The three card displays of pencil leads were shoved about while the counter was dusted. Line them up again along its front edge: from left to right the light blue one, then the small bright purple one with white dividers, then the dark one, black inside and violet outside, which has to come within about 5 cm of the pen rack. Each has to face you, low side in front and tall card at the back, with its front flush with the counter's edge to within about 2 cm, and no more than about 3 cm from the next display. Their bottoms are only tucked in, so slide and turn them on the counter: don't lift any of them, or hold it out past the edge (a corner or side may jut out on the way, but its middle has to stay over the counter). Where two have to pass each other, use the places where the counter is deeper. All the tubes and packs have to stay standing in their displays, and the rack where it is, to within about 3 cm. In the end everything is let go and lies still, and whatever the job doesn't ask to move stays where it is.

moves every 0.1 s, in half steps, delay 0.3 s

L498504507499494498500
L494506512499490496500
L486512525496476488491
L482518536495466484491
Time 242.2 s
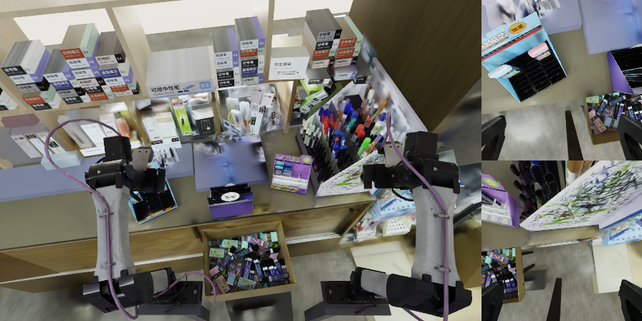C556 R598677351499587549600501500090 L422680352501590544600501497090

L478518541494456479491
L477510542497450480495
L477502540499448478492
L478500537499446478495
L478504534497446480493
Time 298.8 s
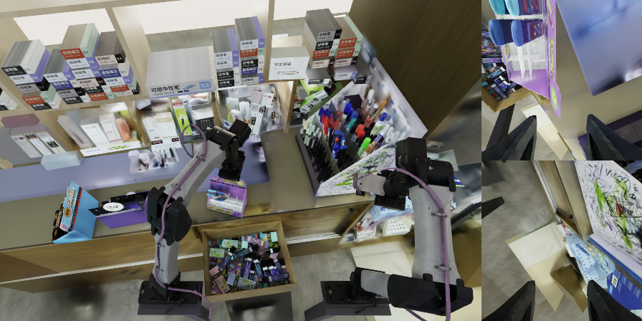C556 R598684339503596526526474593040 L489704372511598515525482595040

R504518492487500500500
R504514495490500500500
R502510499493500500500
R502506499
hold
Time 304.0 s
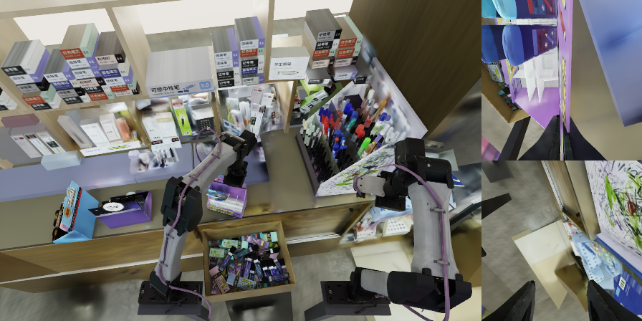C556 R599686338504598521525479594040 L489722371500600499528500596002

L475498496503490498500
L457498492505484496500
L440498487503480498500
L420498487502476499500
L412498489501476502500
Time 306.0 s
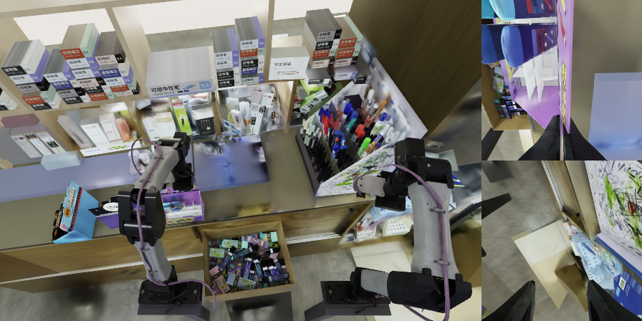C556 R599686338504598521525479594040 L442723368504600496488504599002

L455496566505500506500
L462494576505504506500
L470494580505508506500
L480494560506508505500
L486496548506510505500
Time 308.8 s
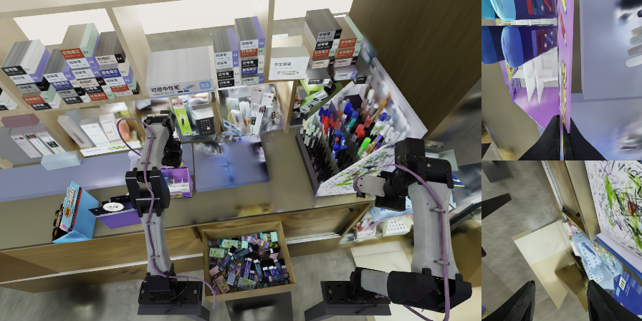C556 R599686338504598521525479594040 L429722394502600499494501600002

L502498493
L504498495
L504498495
L504498495
L504498495
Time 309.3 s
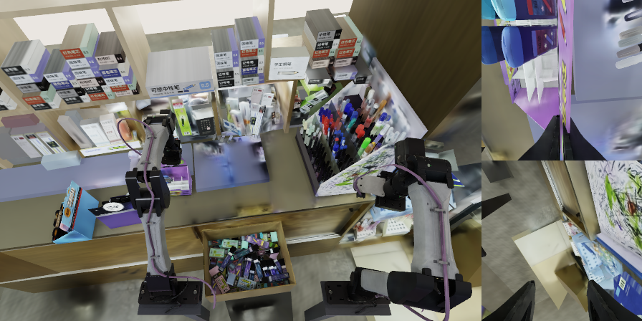C556 R599686338504598521525479594040 L429722396501600502494498600002

L504498495
L504498495
L505498496
L505498496
L503498498
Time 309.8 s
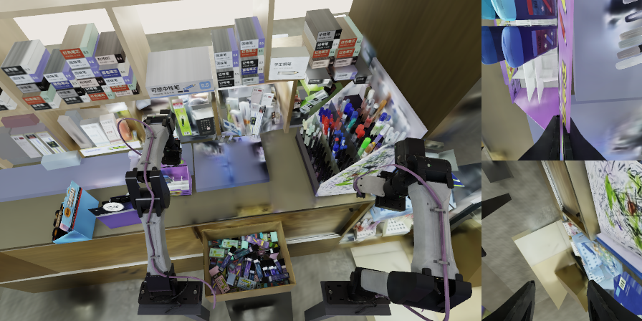C556 R599686338504598521525479594040 L429722396500600502493498600002

L503498498
L503498498
L503498498499502498529
L503498498499502498529
L502500496497502500518
L501502492
L500504493
L500506490
L498496491498500501500
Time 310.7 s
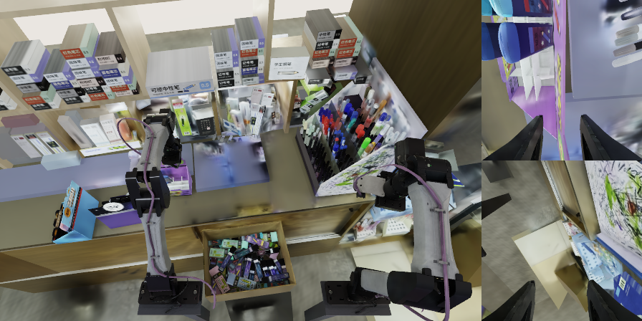C556 R599686338503598521525479594040 L429721396501600503492497600029

L500486493501500502500
L500462493508500501500
L499436496516500501500
L497422492517500502505
L496422491517500502505
L484428475510500510505
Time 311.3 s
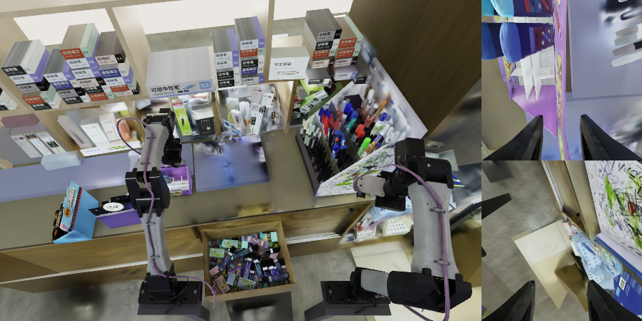C556 R599686338503598521525479594040 L429720396501600504492496600029

L470434457505498516500
L454440439502496526500
L442448426501494534500
L435460424499492536500
L429470428500490540500
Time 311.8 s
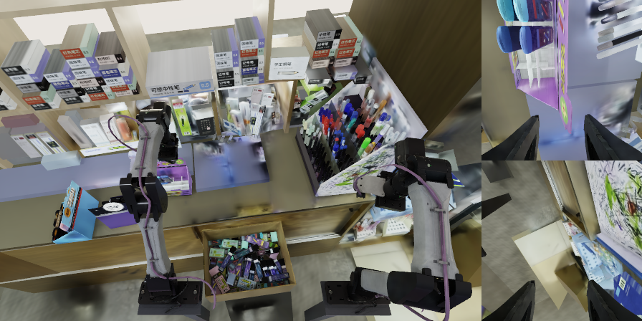C556 R599686338503598521525479594040 L428708393498599512492488599036

L425476434504490542500
L426480438504492542500
L424478439507490542505
L423476440508490544505
L424480442508492544500
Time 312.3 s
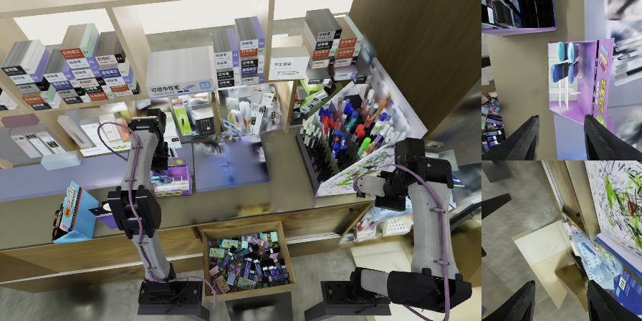C556 R599686338503598521525479594040 L419702378479597509491490599036

L424480439506492545500
L423482440506492545500
L426482441506492545500
L441484462505496534500
L447486470506496531500
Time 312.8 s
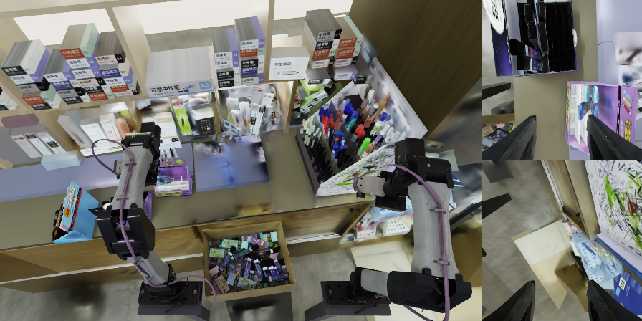C556 R599686338503598521525479594040 L408700364459591508489486598040

L452490473504498529500
L455496466502498529500
L457490470502498526500
L460486477502498523500
L469488486502498519500
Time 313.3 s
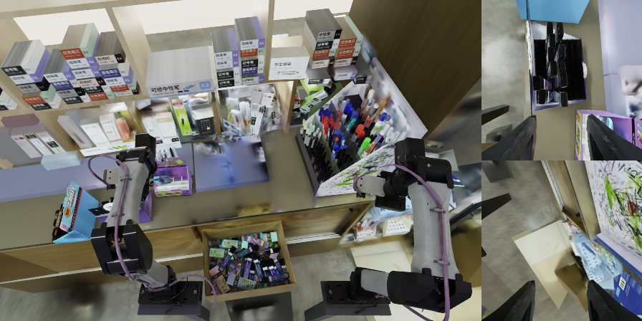C556 R599686338503598521525479594040 L400699355445583508489483598040

L472494486500498517500
L475496486502498516500
L474496482502498516500
L474492482502498516500
L474492482502498516500
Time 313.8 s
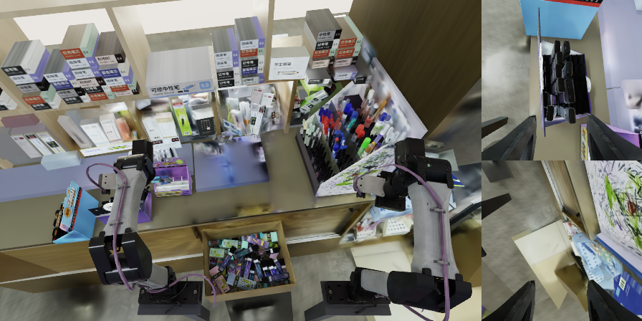C556 R599686338503598521525479594040 L396698351439579508489481598040

L478494487501500514500
L481496492500500513500
L485494496500500510500
L485494496500500510500
L486496495500500510500
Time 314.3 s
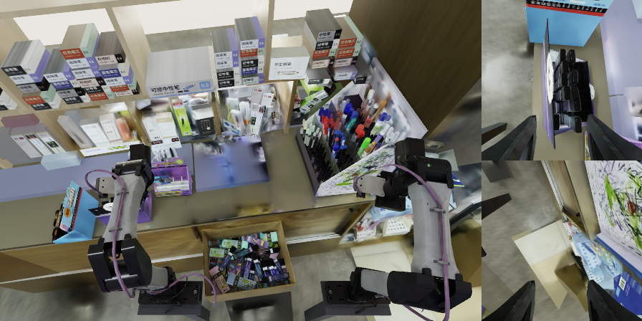C556 R599686338503598521525479594040 L394698348436576508489480597040

L486496495500498510500
L489496496499498508500
L492496499
L494498499
hold
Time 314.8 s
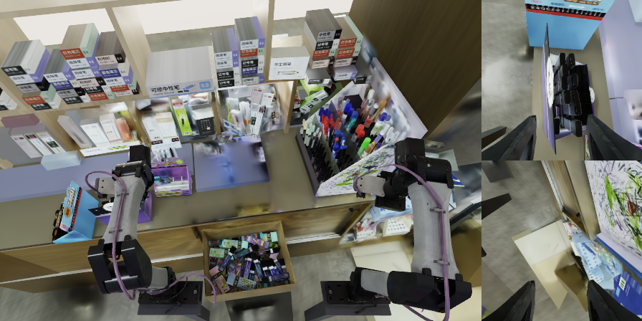C556 R599686338503598521525479594040 L393698348434574508490480597040

hold
hold
hold
L502510499498500497500
L502518499496500495500
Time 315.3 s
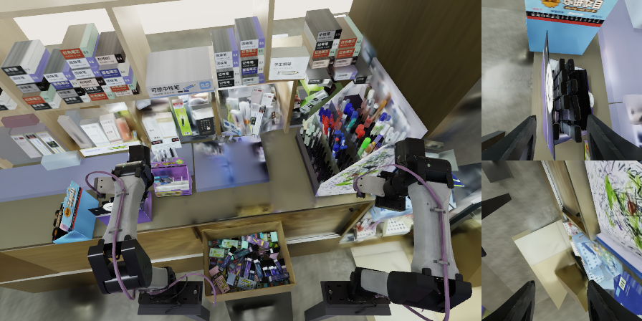C556 R599686338503598521525479594040 L392698348432573508490480597040

L502532499491498492500
L504542502489498488500
L505554504488496487500
L510562503485496484500
L510562503487494482500
L510558503488494481500
L510546503491494484500
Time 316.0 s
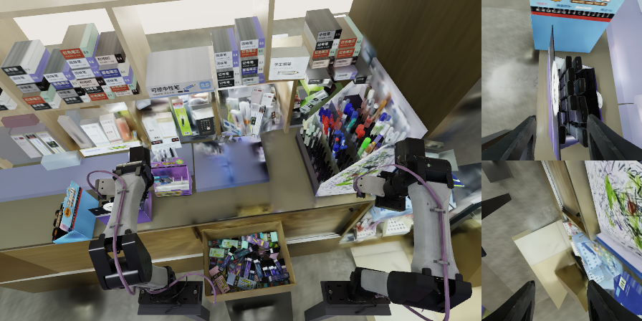C556 R599686338503598521525479594040 L391702347433574503488486598040

L511542502492494486495
L511538502495496486495
L510536500495496486500
L510536500493494488500
L510532503494496489500
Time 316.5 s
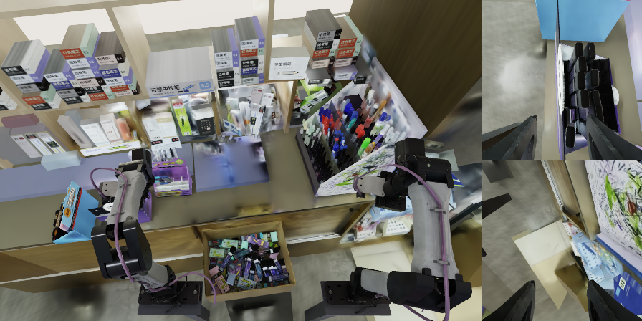C556 R599686338503598521525479594040 L391710347437578496485494599038

L510532503494496489495
L508530501494496489495
L508530501494494489495
L510526500496496491495
L510520500498496491495
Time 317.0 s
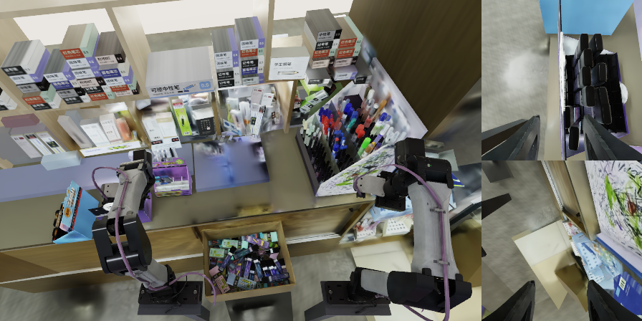C556 R599686338503598521525479594040 L391713347440579492484497599033

L510514500500496493495
L510514500500496493495
L510514500500496493495
L507512500500498493495
L507510500498498494495
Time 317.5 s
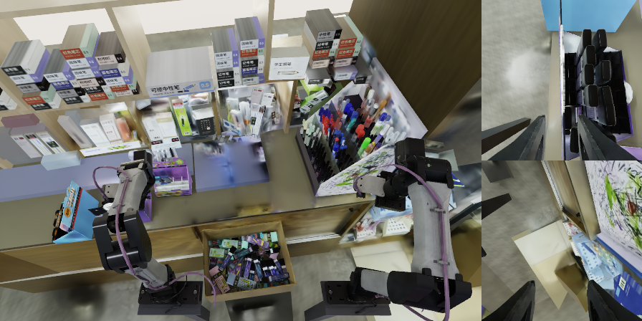C556 R599686338503598521525479594040 L391715347441580490483499599025

L504504499498500497495
L502502499499500498495
L500498497499500498495
L499498498500500500495
L499496498498500501495
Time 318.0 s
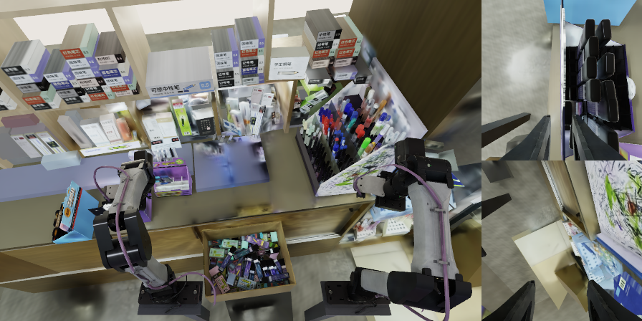C556 R599686338503598521525479594040 L392717347443582490482500598016

L497496500500500500495
L497496500500500500495
L498496501
L498496501
L498496501
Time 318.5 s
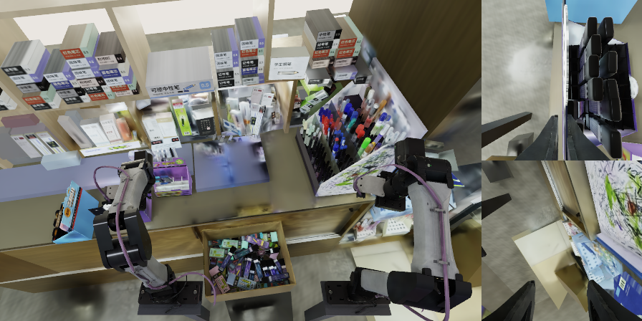C556 R599686338503598521525479594040 L393717347444582489482500598004

L498496501
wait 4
L498500501
L498500501502502503500
L496502501502506503500
L493502500501510502500
L483502498501518502500
L474504495501526502500
L464504489502536503500
L459504488502544503500
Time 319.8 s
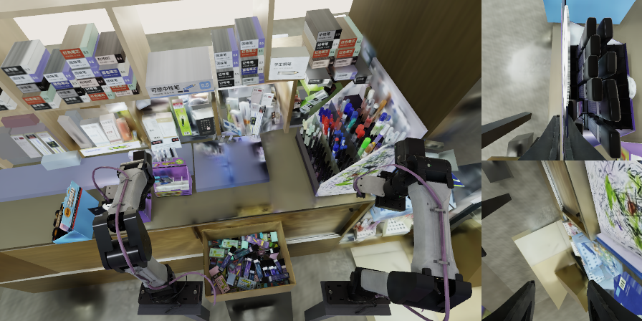C556 R599686338503598521525479594040 L392717347444582490484500599002

L460504487502552503500
L463504488501558502500
L471504492502562503500
L479504496501566502500
L488504504501568502500
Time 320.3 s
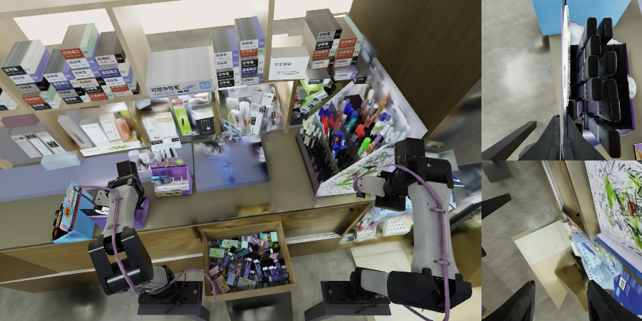C556 R599686338503598521525479594040 L385717340444583501503500600002

L494504509503572500500
L496506515503574500500
L499506518504574499500
L500506523504576499500
L502506526504578499500
